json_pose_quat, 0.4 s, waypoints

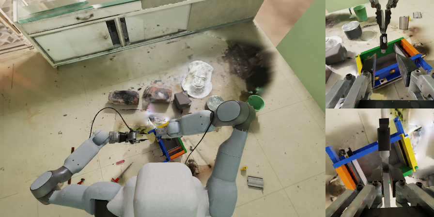R 376 -22 306, 14 15 -98, 98 9 16, 10. L 361 101 332, 13 -91 -40, -99 -8 -15, 33. Camera 46 15 1509, 41 -2 -91, 0 -100 2
{"right": {"position": [0.376, -0.022, 0.306], "rotation": [0.001, 0.668, 0.737, 0.105], "gripper": 0.010}, "left": {"position": [0.361, 0.101, 0.332], "rotation": [0.323, 0.586, -0.596, 0.444], "gripper": 0.033}}

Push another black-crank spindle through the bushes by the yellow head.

{"right": {"position": [0.375, -0.023, 0.306], "rotation": [0.001, 0.668, 0.737, 0.104], "gripper": 0.000}, "left": {"position": [0.373, 0.024, 0.300], "rotation": [0.324, 0.586, -0.593, 0.447], "gripper": 0.035}}
